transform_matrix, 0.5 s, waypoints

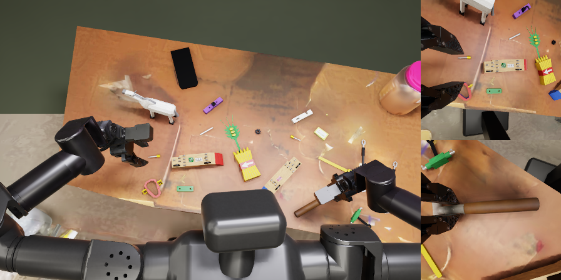R 240 -418 24, -1 -3 -100, 91 41 -3, 19. L 352 270 180, 2 -34 -94, -100 -3 -1, 54. Camera 13 58 1315, 32 -1 -95, -1 -100 1
right matrix: -0.414 0.910 -0.014 0.240 0.910 0.413 -0.034 -0.418 -0.025 -0.027 -0.999 0.024; gripper: 0.019
left matrix: 0.026 -1.000 0.016 0.352 -0.941 -0.030 -0.338 0.270 0.338 -0.006 -0.941 0.180; gripper: 0.054

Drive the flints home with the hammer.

right matrix: -0.417 0.909 -0.017 0.239 0.908 0.416 -0.036 -0.418 -0.026 -0.031 -0.999 0.018; gripper: 0.000
left matrix: 0.025 -1.000 0.016 0.352 -0.940 -0.029 -0.339 0.270 0.339 -0.006 -0.941 0.180; gripper: 0.055
